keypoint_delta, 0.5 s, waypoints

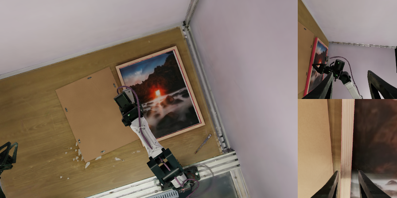R -88 1197 62, -9 97 24, 93 0 36, 19. L -533 940 -105, 52 9 85, -3 -99 12, 38. Camera 1233, 0 100 8, 100 0 0

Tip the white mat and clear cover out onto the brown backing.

R498478501496493522488494517 L497482470522483479520475492
